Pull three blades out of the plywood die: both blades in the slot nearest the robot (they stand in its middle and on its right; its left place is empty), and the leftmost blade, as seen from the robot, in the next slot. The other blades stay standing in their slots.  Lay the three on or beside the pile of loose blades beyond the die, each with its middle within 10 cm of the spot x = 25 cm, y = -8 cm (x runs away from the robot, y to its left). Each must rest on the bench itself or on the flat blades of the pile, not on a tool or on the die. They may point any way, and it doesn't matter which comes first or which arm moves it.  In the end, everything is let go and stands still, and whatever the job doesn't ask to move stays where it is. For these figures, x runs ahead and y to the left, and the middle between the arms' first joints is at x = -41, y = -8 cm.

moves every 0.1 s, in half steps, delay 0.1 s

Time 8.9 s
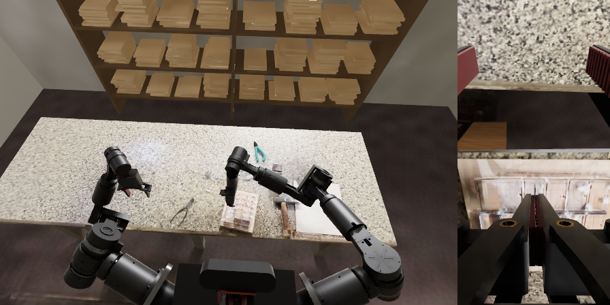C556 R509792367498600503521498598000e586718345 L397778368498600497600502498087e371749332

R452520641527496513500e479502491
R459522666535492510500e477504489
R476524682540490504500e475506487
R494522681542486498500e473504485
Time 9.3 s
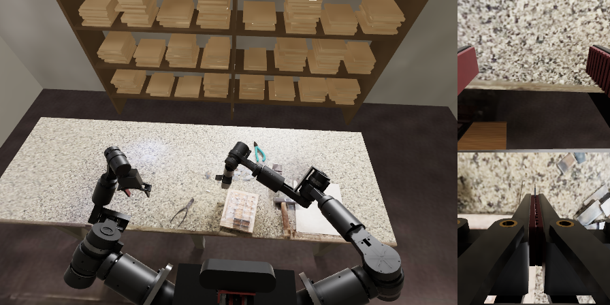C556 R501797402490596527514474596000e582718343 L397778368498600497600502498087e371749332

R511520668540482492500e475504487
R522518643537480486500e477504487
R526518613531482482500e479504487
R520514577521484485500e481502489
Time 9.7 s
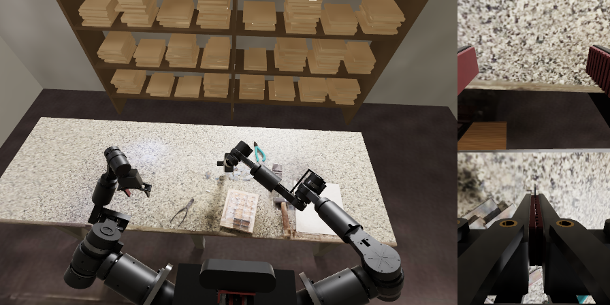C556 R504800433493586551496449586000e577719341 L397778368498600497600502498087e371749332

R510508543512490491500e492502494
R503504516504498498500e498500498
hold
hold
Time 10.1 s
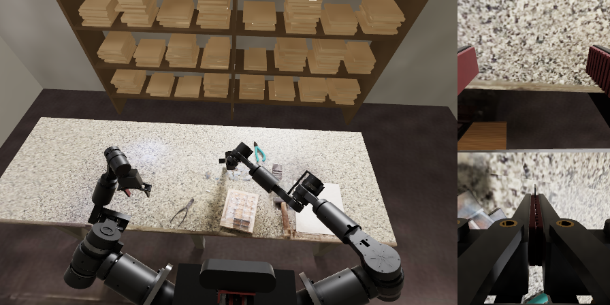C556 R506802438494584555491445583000e575719339 L397778368498600497600502498087e371749332

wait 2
R500506500
R500510500
R500512500
R500510500
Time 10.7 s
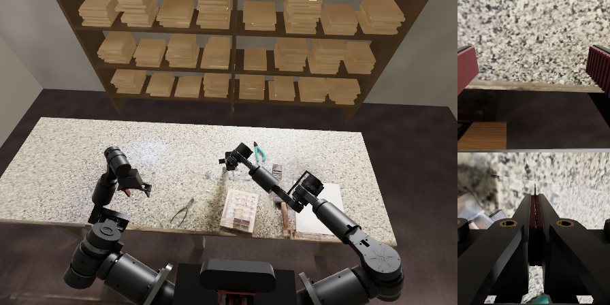C556 R506803438494583555491445583000e575719339 L397778368498600497600502498087e371749332

R502510500
R500508500
R500508500
R500508500
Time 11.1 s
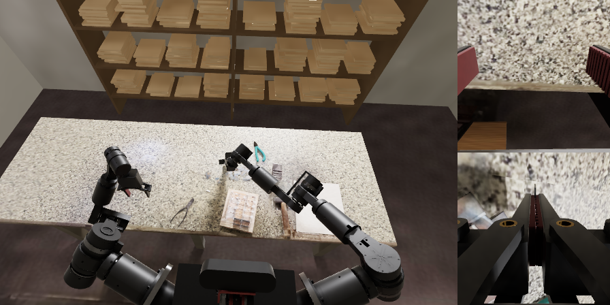C556 R505805438494583555490445583000e574719339 L397778368498600497600502498087e371749332

R500506500
R500504500
R500504500
R500504498
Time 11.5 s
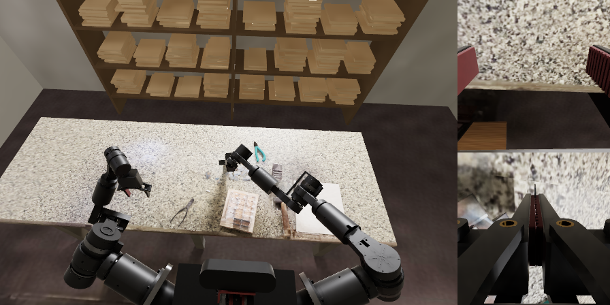C556 R506806438494583555490445583000e574720339 L397778368498600497600502498087e371749332

R500504500
R500504500
R502506500
R500504500
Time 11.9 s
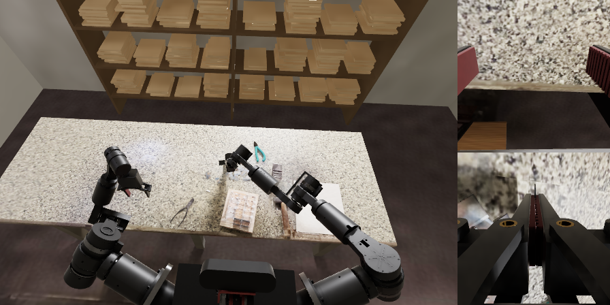C556 R505807438494583555491445583000e574720338 L397778368498600497600502498087e371749332

R500504500
R500506500
R500506500e504492506
R500506500e504492506
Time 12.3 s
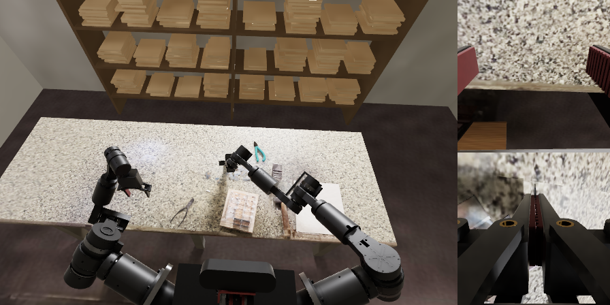C556 R506809438494584554491445583000e573719338 L397778368498600497600502498087e371749332

hold
hold
hold
hold
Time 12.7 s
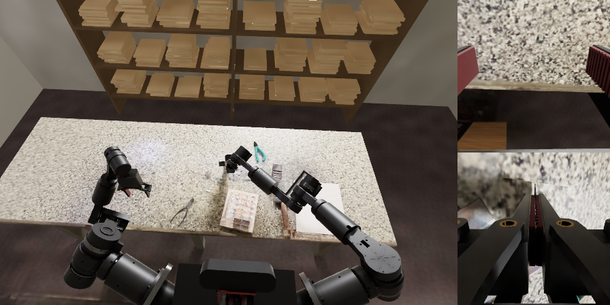C556 R505809438494584554491445583000e573719339 L397778368498600497600502498087e371749332

hold
R500498500500500500514
R500498500500500500511
R502494496500500500509
R502486494
R502482492
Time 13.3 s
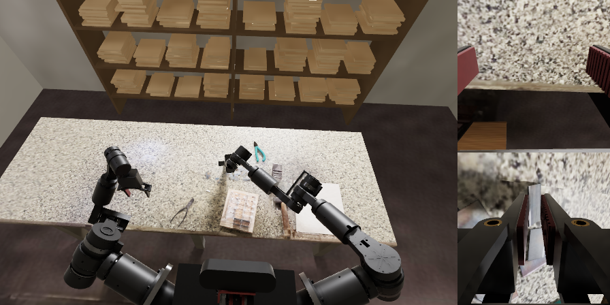C556 R504806438493583555491445583011e575719339 L397778368498600497600502498087e371749332

R501478490
R501476490
R501474490
R501474490
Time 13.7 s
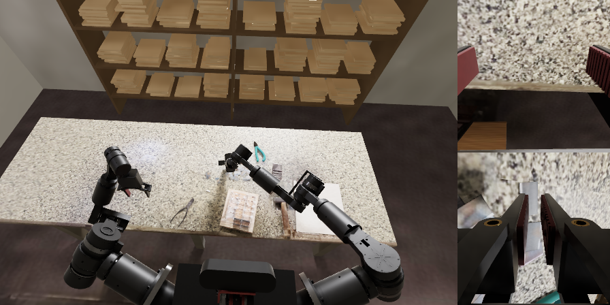C556 R505801436493583555491445583011e578721340 L397778368498600497600502498087e371749332

R502486494
hold
hold
hold
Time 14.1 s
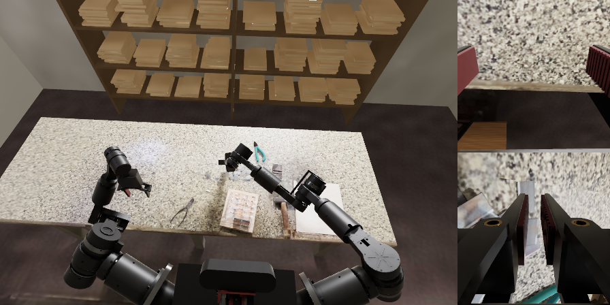C556 R505800435493583555491445583011e579721341 L397778368498600497600502498087e371749332

hold
R497500490498502502500e504502500
R488500465492506508500e508506502
R480500427483512513500e514510503
R476500387475516515500e518512503
R476500353469518516500e524516503
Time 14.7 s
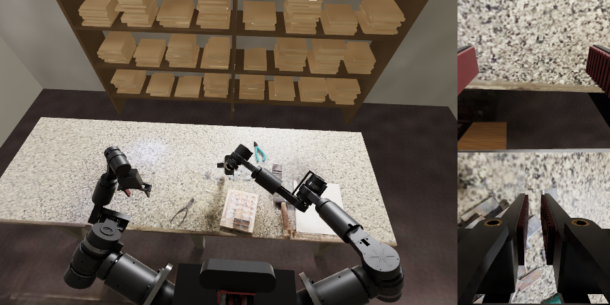C556 R501800420490588546504455589011e582723341 L397778368498600497600502498087e371749332

R486500322463518514500e528518504
R503498302460516508500e532518504
R525492292462512500500e530516502
R547492295464510494500e530516502
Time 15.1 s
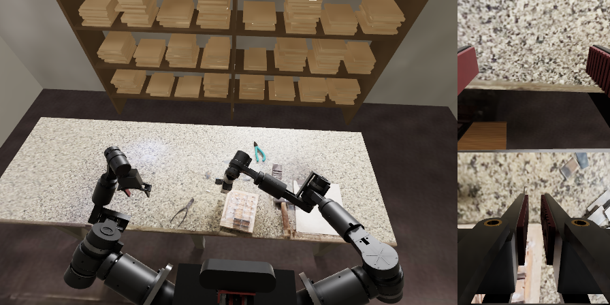C556 R502799379489597520520482596011e588726342 L397778368498600497600502498087e371749332

R562488314467504490500e528514500
R570488348473502485500e522512501
R562490388483500487500e516508501
R542492434492498492500e512506499
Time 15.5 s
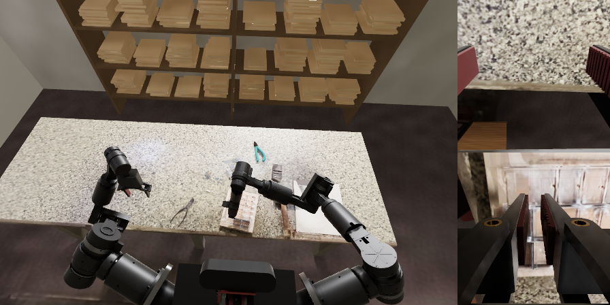C556 R515797347498600501523499597011e593729342 L397778368498600497600502498087e371749332

R519498475e506504500
R504500496
hold
hold
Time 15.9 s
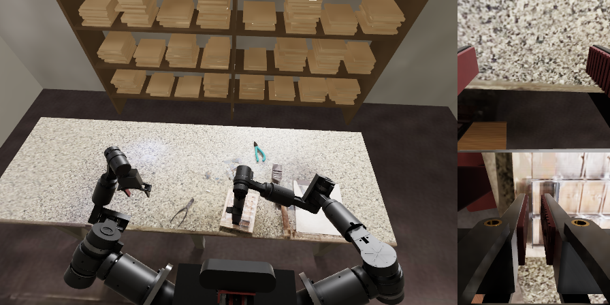C556 R518796344499600500522500597011e594730342 L397778368498600497600502498087e371749332

hold
R500508498500500500509
R500514498500500500509
R500516498500502498507
R500514500
R500512500
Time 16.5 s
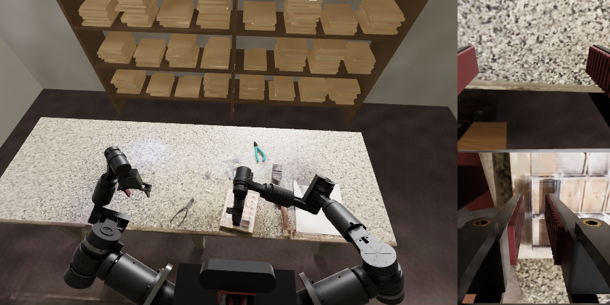C556 R518799344500600500523500597019e594731342 L397778368498600497600502498087e371749332

R500512500
R500512500
R500510500
R500508500
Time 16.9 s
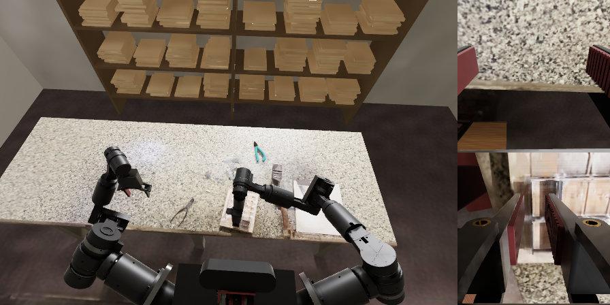C556 R518801344500600500524500597019e595731341 L397778368498600497600502498087e371749332

R500508500
R500508500
R500506500
R500504500
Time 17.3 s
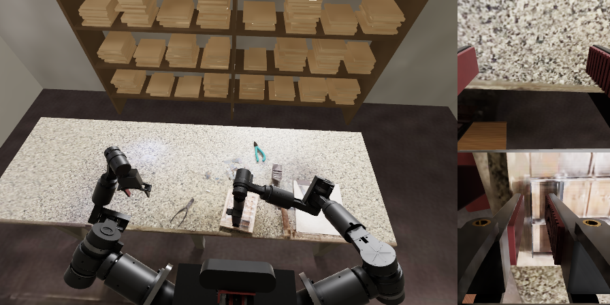C556 R518803344500600500524500597019e595732341 L397778368498600497600502498087e371749332

R500504500
R500506500
R500506500
R500504500
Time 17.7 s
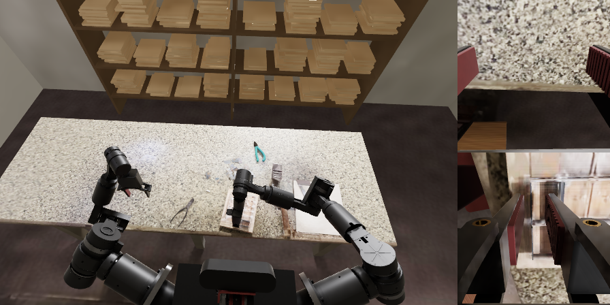C556 R518804344500600500524500597019e595732341 L397778368498600497600502498087e371749332

R498504500
R500506500
R500506500
R500504500
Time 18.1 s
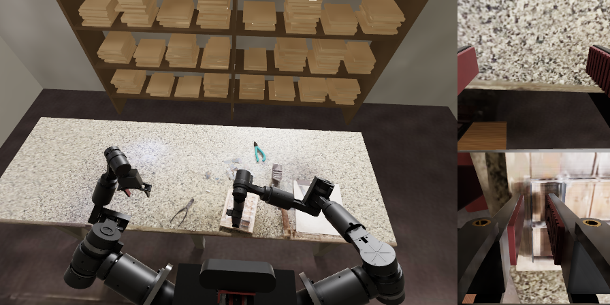C556 R518805344500600500524500597019e595733340 L397778368498600497600502498087e371749332

R500504500
R500506500
R500506500
hold
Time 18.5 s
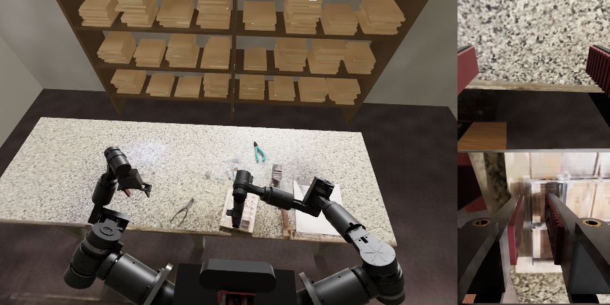C556 R518806344500600500524500597019e595733340 L397778368498600497600502498087e371749332

hold
hold
hold
R498500496500498500481
R498500492500500500481
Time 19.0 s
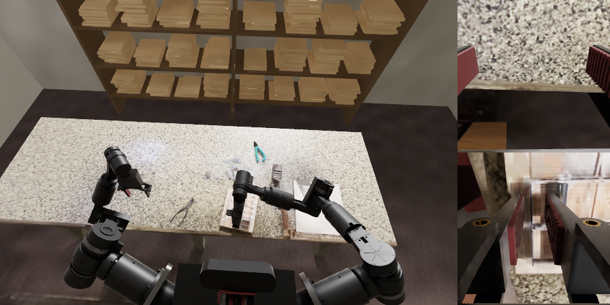C556 R518806343500600500523500597009e595733340 L397778368498600497600502498087e371749332

R498498496500500500491
R500500500
R500492500
R498484502
R496476502
